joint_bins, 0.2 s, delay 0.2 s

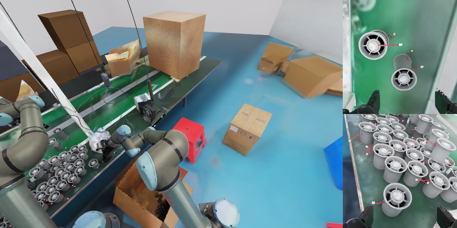R joints 129 -48 88 -158 -48 108, 396 417 99, -15 74 -66, 87 41 27, 87. L joints 125 -45 46 -96 -104 70, 625 830 209, 21 -15 -97, 57 82 0, 77. Camera -89 -65 970, 69 -4 -72, -8 -100 -2

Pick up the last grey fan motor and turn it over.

129 128 127 131 127 129 255 128 128 128 128 128 128 223
